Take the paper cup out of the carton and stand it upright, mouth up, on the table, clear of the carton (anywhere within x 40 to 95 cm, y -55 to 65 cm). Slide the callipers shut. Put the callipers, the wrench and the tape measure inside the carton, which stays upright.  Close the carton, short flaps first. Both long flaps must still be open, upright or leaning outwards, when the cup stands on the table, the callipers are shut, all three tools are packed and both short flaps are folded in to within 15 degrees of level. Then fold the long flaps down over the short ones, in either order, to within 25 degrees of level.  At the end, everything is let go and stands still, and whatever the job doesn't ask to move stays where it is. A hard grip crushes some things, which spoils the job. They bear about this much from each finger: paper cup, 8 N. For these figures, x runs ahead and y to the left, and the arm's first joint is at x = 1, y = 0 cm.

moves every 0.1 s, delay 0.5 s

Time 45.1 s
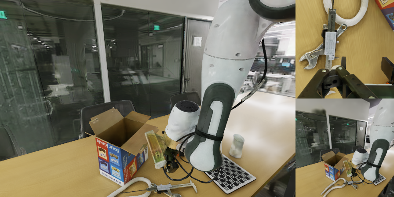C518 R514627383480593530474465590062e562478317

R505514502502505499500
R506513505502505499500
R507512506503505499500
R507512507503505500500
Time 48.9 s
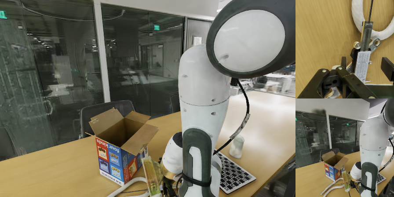C518 R511648375481592533477463590062e544496315

R494505497
R495503497500502502500
R495502496499502502500
R495502496499502502500
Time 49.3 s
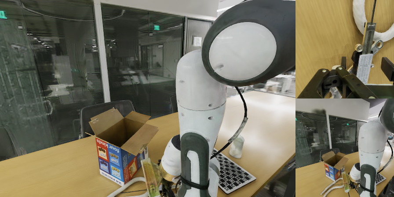C518 R511651376482592534477463590062e543498315

R496502496
R497501498
hold
hold
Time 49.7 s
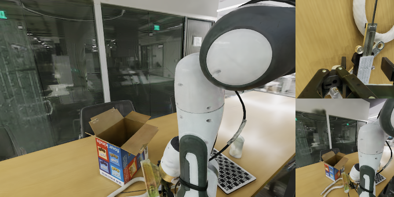C518 R511652376481592534478463590062e542499315

hold
hold
hold
hold
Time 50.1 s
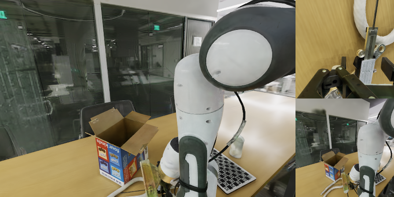C518 R509652375481592533480463591062e542499315

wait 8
R501500500500500500460
R501500500500500500460
R501500500500500500460
R501500500500500500460
R501500500500500500460
R501500500500500500465
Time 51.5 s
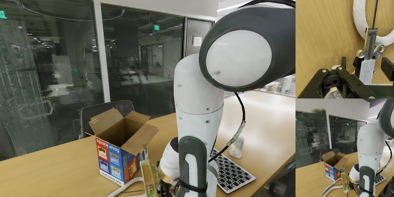C518 R509652375481592533480463591060e542500315

R501500500500500500465
R501500500500500500465
hold
hold
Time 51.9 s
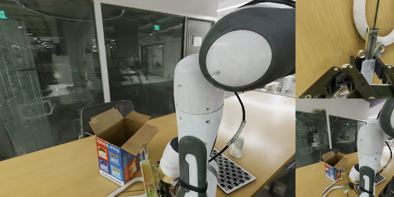C518 R509652375481592533480463591035e542499315

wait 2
R507487496
R513475493500499500490
R518470485495493497490
R521467477489487495490
R522468473485483493490
R523470474483481492490
R522471476483480491490
R521473476484478491490
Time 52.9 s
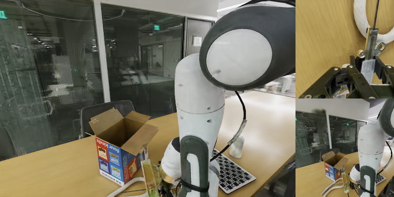C518 R511651374480592533478463590035e546497317

R520475475484478491490
R520478474484477491490
R520481472484477491490
R520483471483477491490
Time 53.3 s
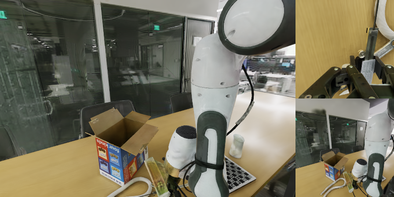C518 R517646366482598513461481590035e560488326

R518484471483477491490
R516485472482478491490
R514485472482478491490
R513485472481478492490
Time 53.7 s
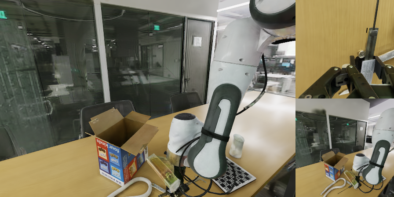C518 R522641360490599494442499582035e580482335

R511486471480478492490
R511486470479479492490e496505504
R510486471478479493490e494508506
R509486471478480494490
